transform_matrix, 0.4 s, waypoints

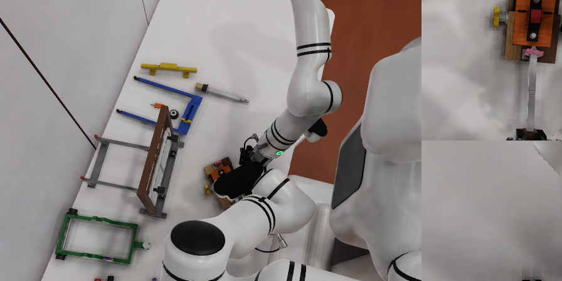R 233 -39 16, 27 22 -94, -70 72 -3, 6. L 166 100 37, -2 3 -100, -70 -71 -1, 17. Camera 227 260 949, 11 -36 -93, -96 -29 0
right matrix: -0.665 -0.696 0.270 0.233 -0.662 0.717 0.219 -0.039 -0.346 -0.033 -0.938 0.016; gripper: 0.006
left matrix: 0.713 -0.701 -0.016 0.166 -0.701 -0.713 0.027 0.100 -0.030 -0.008 -1.000 0.037; gripper: 0.017

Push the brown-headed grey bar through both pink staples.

right matrix: -0.663 -0.707 0.246 0.224 -0.664 0.707 0.243 -0.030 -0.346 -0.003 -0.938 0.016; gripper: 0.000
left matrix: 0.707 -0.707 -0.001 0.189 -0.707 -0.707 0.010 0.074 -0.008 -0.006 -1.000 0.039; gripper: 0.000
